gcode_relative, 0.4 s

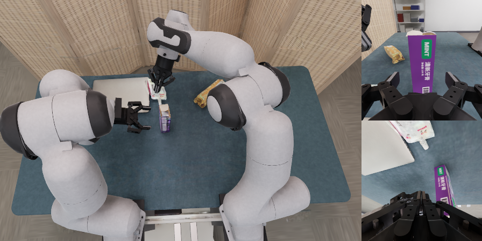R 512 75 182, -53 35 -77, -41 -90 -12, 1. L 396 119 127, 0 -94 -33, -100 0 -1, 85. Camera -44 -3 1078, 40 -2 -92, -7 -100 -1

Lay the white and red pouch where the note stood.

T1 G91 G1 X16.6 Y4.9 Z-51.4 A-3.3 B-3.3 C13.9 S0.1
T2 G91 G1 X0.1 Y0.0 Z-0.2 A0.0 B0.0 C0.0 S85.0
